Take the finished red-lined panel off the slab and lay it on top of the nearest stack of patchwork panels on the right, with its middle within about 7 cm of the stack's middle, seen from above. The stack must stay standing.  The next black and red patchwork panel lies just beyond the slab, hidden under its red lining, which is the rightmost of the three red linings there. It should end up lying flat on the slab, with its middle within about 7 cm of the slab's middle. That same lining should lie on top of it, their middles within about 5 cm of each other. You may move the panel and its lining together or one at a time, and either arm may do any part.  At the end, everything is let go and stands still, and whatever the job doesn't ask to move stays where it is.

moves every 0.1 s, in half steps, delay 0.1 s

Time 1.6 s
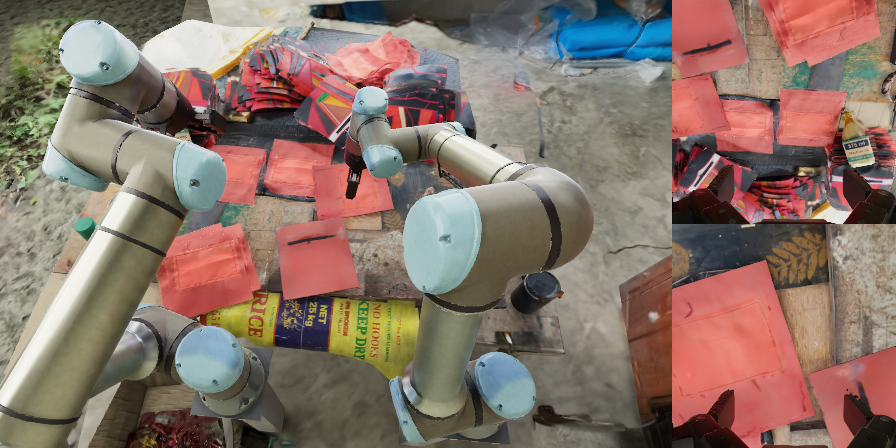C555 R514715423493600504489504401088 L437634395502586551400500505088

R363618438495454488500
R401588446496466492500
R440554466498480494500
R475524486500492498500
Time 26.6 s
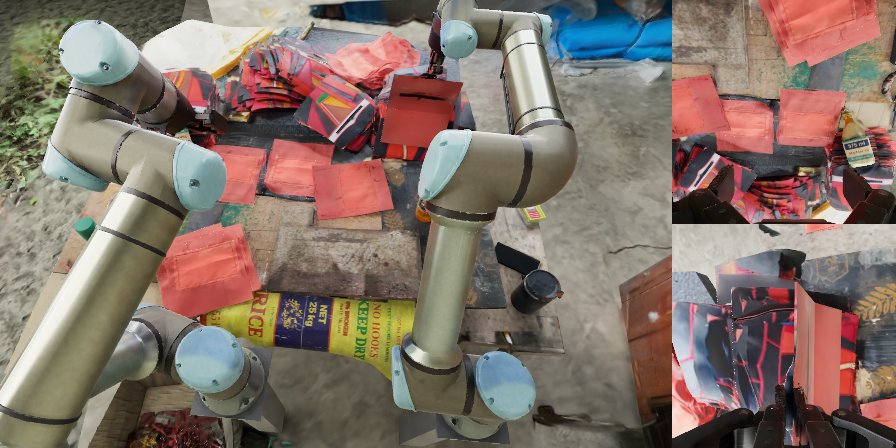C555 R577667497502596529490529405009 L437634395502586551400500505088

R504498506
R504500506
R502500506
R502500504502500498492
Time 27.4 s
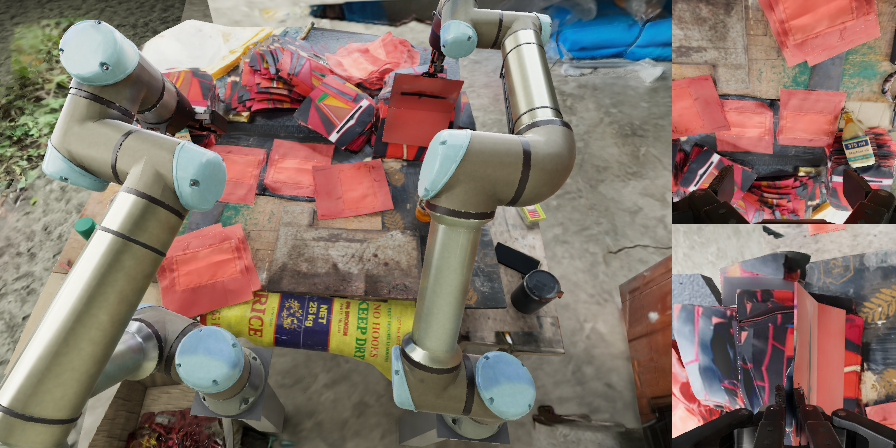C555 R578667498503595530490531405009 L437634395502586551400500505088

hold
hold
R501512518504500500492
R506542562512500499492
R511582615522500497492
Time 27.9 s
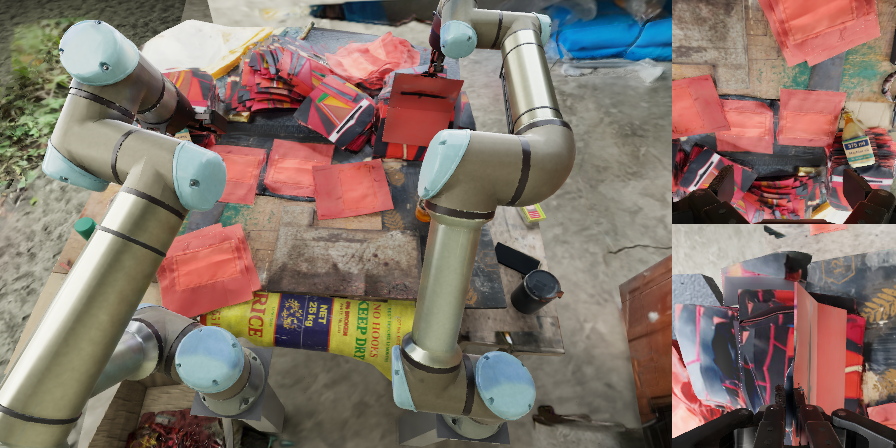C555 R578667499503595531490531405009 L437634395502586551400500505088

R515614647530500496492
R515624647532500496492
R515614623530500498492
R509578579520500499492
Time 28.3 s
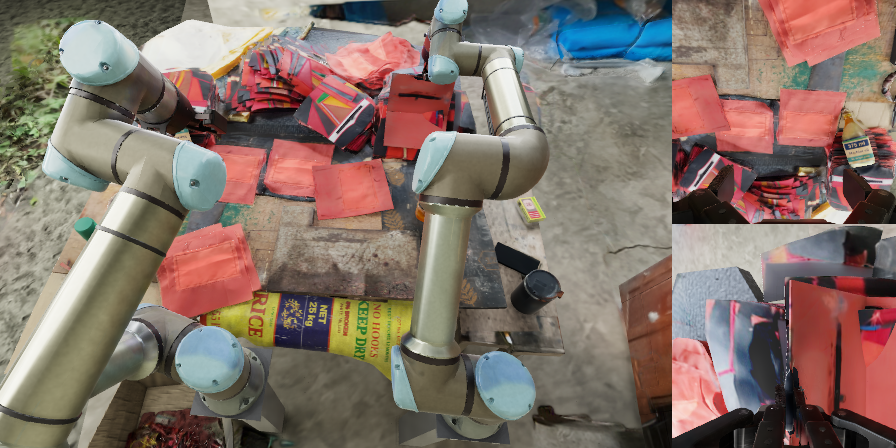C555 R581687525505587548491549413009 L437634395502586551400500505088

R504536534510500501492
R501508510
hold
hold
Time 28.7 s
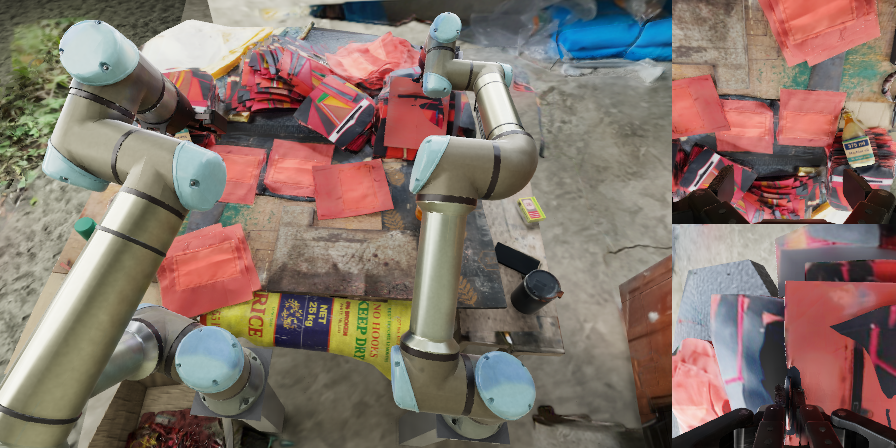C555 R581695532505584554491554416009 L437634395502586551400500505088

hold
hold
hold
hold
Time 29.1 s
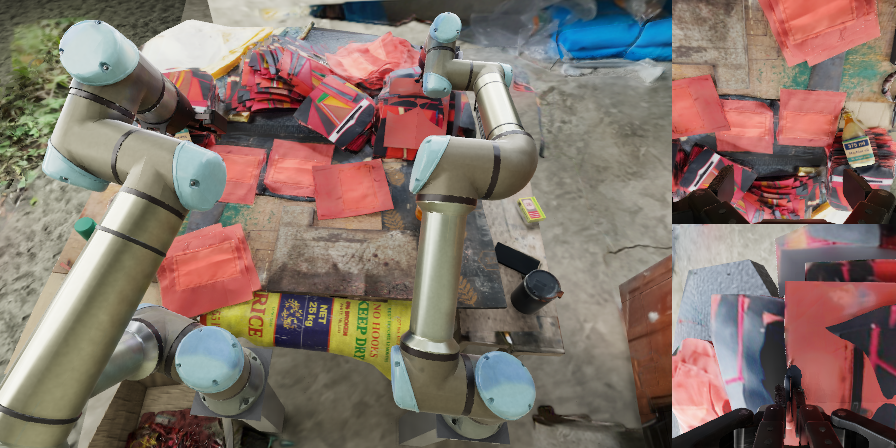C555 R581695532505584554491554416008 L437634395502586551400500505088

hold
hold
hold
hold
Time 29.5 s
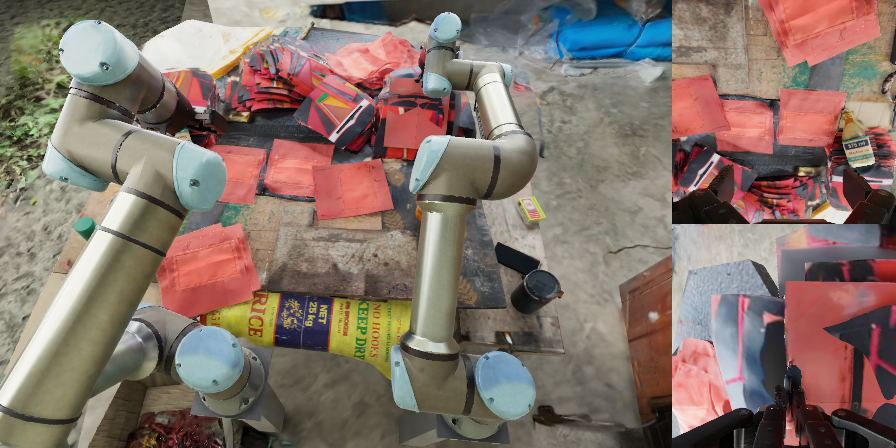C555 R581695532505584554491554416008 L437634395502586551400500505088

hold
hold
hold
R500498498500500500527
R500498498500500500527
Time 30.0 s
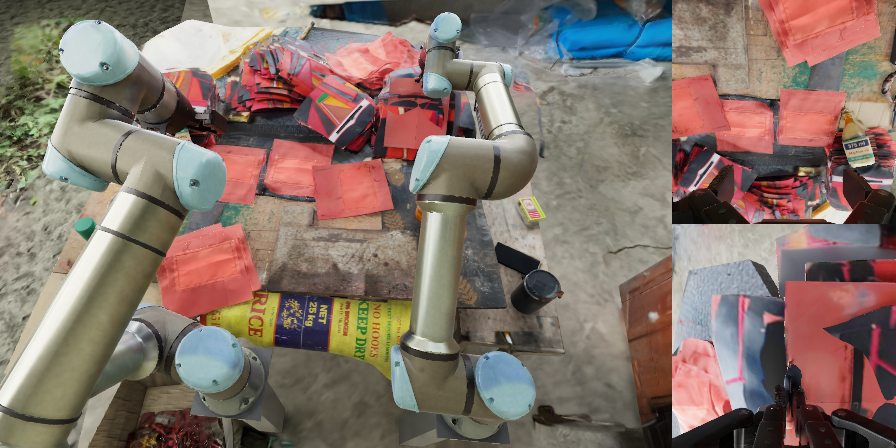C555 R581695532505584554491554416008 L437634395502586551400500505088

R500494496500500500527
R500488494500500500515
R499468482
R496452470
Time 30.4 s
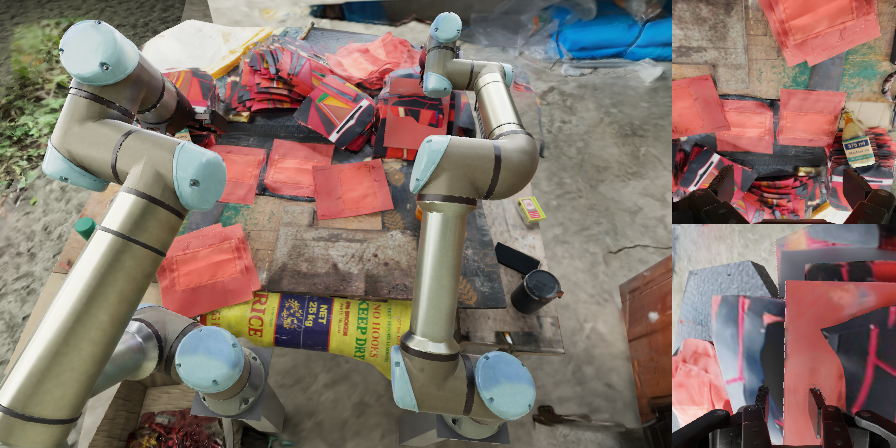C555 R581694531505584554491554416035 L437634395502586551400500505088

R494434460
R495432456
R496454470
R497478486
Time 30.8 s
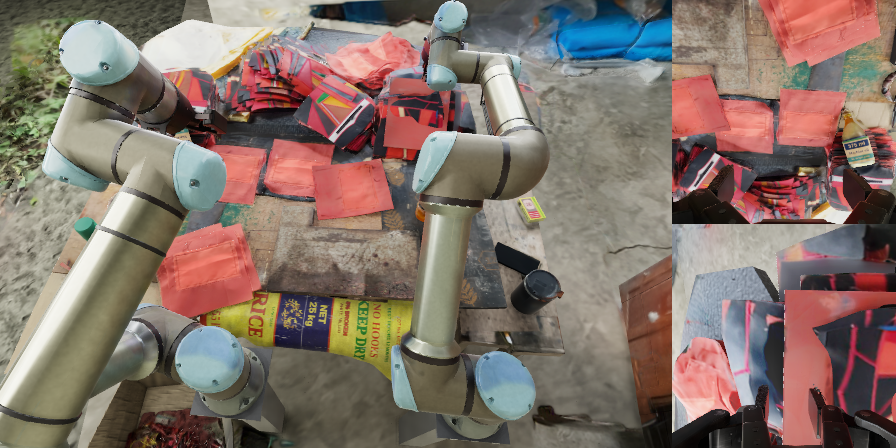C555 R581683525505584554491554416035 L437634395502586551400500505088

hold
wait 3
R492506492
R469524474494498500500
R435550446488494501500
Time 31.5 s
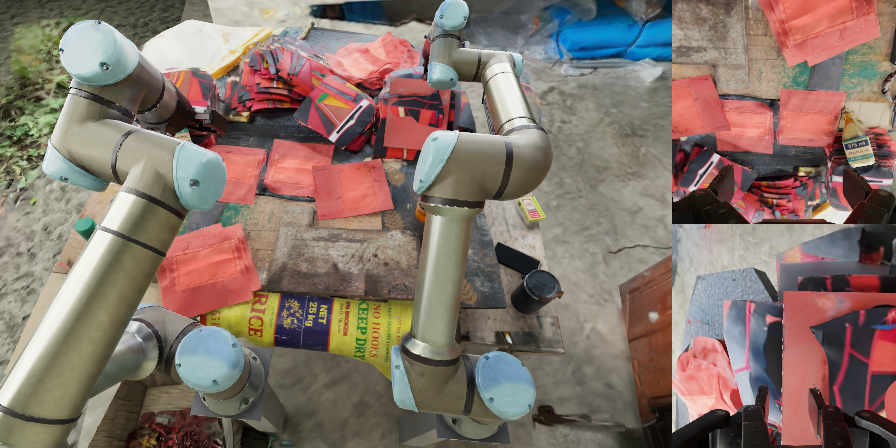C555 R580683523505584553491554416035 L437634395502586551400500505088

R403574414480490503500
R381596379474488502500
R367608348470486502500
R363618316468484500500
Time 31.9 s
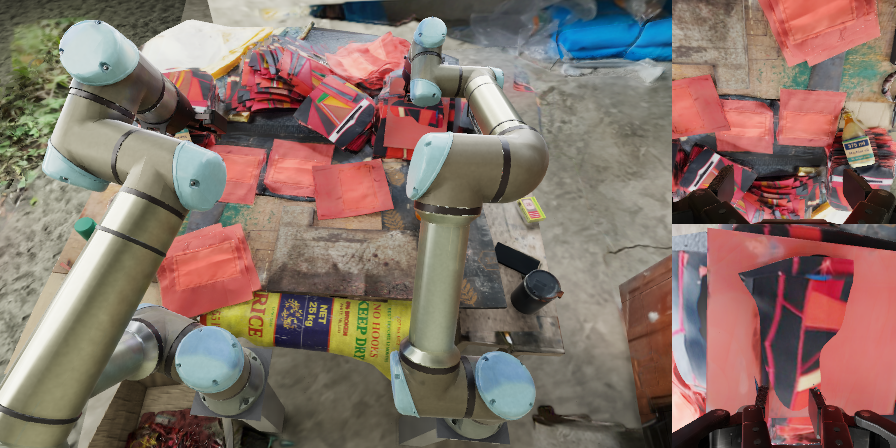C555 R566695510502590544495544410035 L437634395502586551400500505088

R366620292466484500500
R377616272466484500500
R394608265466484498500
R414598266468484498500
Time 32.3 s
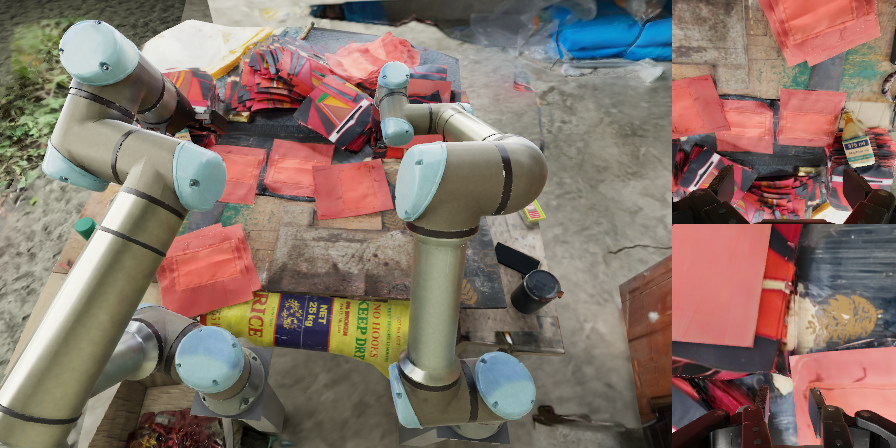C555 R539720468498598521505521402035 L437634395502586551400500505088

R433584282470486496500
R453566309476488497500
R467548352482492497500
R484528407490494497500
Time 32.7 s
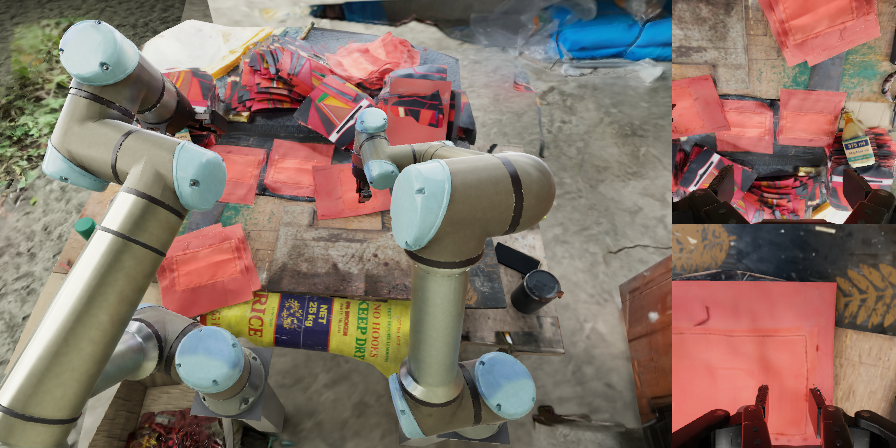C555 R527735430499600503514503401035 L437634395502586551400500505088

R492512459
R499502490
hold
hold
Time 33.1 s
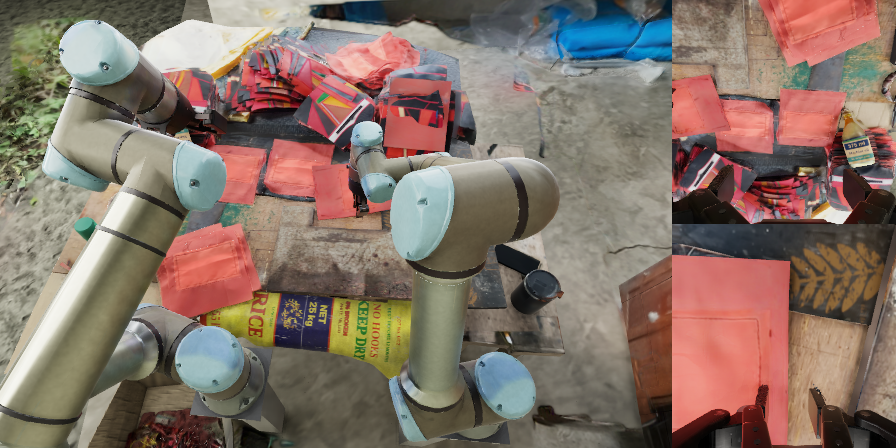C555 R525737422500600500516500401035 L437634395502586551400500505088

hold
R500500500
R500502502
R500504504
R500506504
R500506506
R500504504
R500504504
R500506502
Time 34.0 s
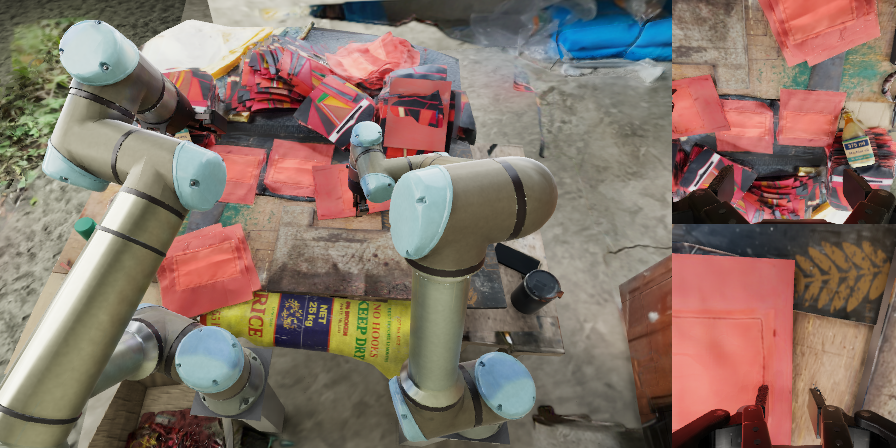C555 R525738422500600500516500401035 L437634395502586551400500505088

R500508502
R500508502
R500506502
R500506502
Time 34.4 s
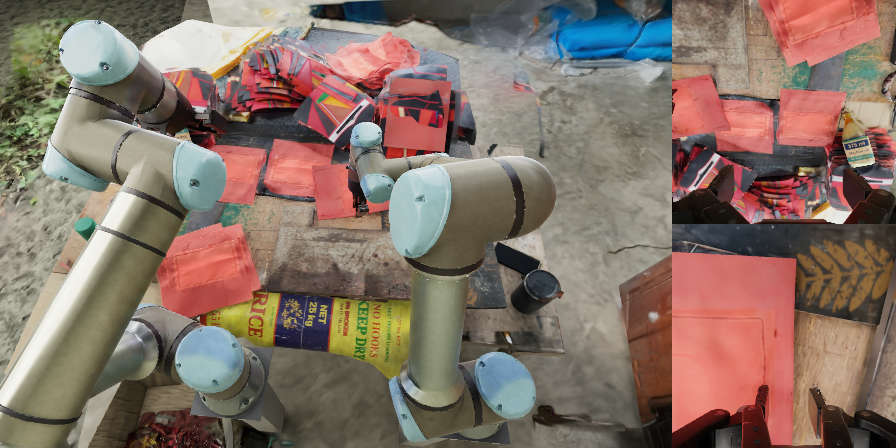C555 R525739423500600500516500401035 L437634395502586551400500505088

R500506500
R500508500
R500508500
R500510500
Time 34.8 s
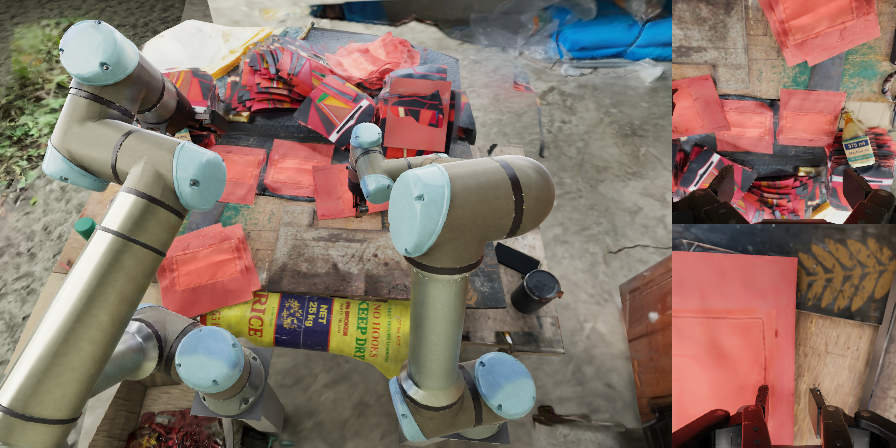C555 R525739423500600500516500401035 L437634395502586551400500505088

R500500500
hold
hold
hold
